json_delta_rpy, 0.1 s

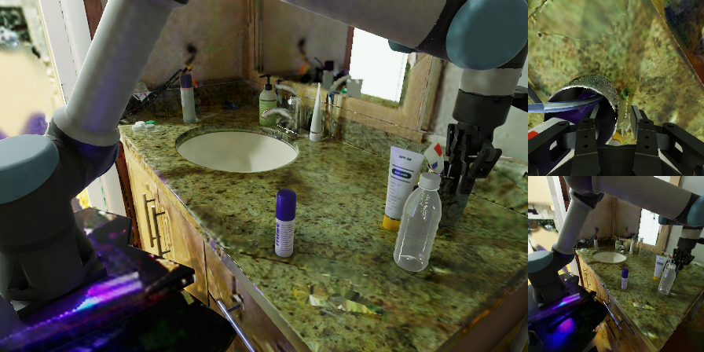R 541 -477 107, 0 0 -100, -77 -63 0, 34. Camera -83 -593 374, 65 61 -44, 69 -73 1

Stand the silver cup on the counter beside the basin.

{"arm": {"position": {"x": -0.1, "y": 0.1, "z": -1.0}, "grip": 0.00}}
